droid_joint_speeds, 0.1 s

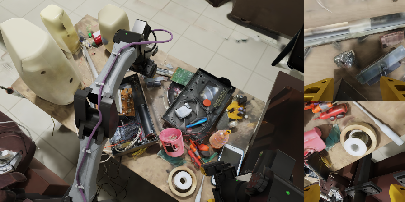R joints -7 85 75 -83 -22 39, 242 -128 168, -1 37 -93, -73 -63 -25, 71. L joints 11 144 139 -70 6 8, 536 246 75, 26 -5 -96, 3 -100 6, 48. Camera 150 0 757, 37 20 -90, 48 -88 0

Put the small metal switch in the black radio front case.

[0.00, 0.00, 0.00, 0.00, 0.00, 0.00, 0.22, 0.00, 0.05, -0.03, 0.04, -0.01, -0.04, 0.48]
